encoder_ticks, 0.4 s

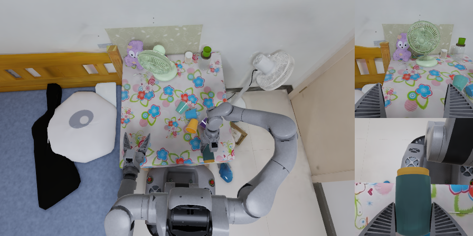R joints 51 -39 -130 -105 -5 39 60, 306 -143 78, -29 -4 -95, -15 99 1, 66. L joints 129 -3 -9 -164 -6 16 -5, 339 262 243, 94 1 -35, 1 -100 0, 119. Camera 49 47 1363, 33 0 -94, 4 -100 1
2624,1605,572,856,1994,2490,2727,66,3514,2013,1949,178,1980,2228,1988,119

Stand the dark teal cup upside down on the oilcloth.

2753,1563,626,570,1901,2247,2754,59,3514,2013,1949,178,1980,2228,1988,119
